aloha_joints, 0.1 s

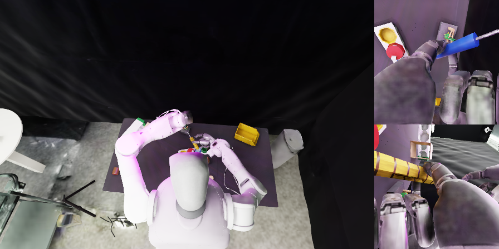R joints 39 -31 44 81 -56 10 -22, 486 -8 114, -11 96 -27, -79 9 61, 21, tips -42 -81 197, -42 -111 197, -25 -78 97, -4 -80 91, 14 -84 82. L joints 105 -25 -17 77 -127 27 13, 571 69 210, 27 39 -88, 71 -70 -9, 14, tips -39 90 190, -40 114 191, -22 83 95, -3 85 90, 15 90 78. Camera -93 -1 1357, 50 3 -87, 4 -100 -1
[1.839, -0.437, -0.302, 1.344, -2.215, 0.474, 0.218, 0.14, -0.039, 0.090, 0.190, -0.040, 0.114, 0.191, -0.022, 0.083, 0.095, -0.003, 0.085, 0.090, 0.015, 0.090, 0.078, 0.680, -0.541, 0.765, 1.412, -0.973, 0.180, -0.388, 0.22, -0.042, -0.081, 0.197, -0.042, -0.111, 0.197, -0.025, -0.078, 0.097, -0.004, -0.080, 0.091, 0.014, -0.084, 0.082]

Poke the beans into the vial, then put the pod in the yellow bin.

[1.836, -0.436, -0.300, 1.349, -2.212, 0.480, 0.207, 0.00, -0.039, 0.090, 0.190, -0.040, 0.114, 0.191, -0.022, 0.083, 0.095, -0.003, 0.085, 0.090, 0.015, 0.090, 0.078, 0.680, -0.541, 0.765, 1.412, -0.973, 0.180, -0.388, 0.04, -0.042, -0.081, 0.197, -0.042, -0.111, 0.197, -0.025, -0.078, 0.097, -0.004, -0.080, 0.091, 0.014, -0.085, 0.082]
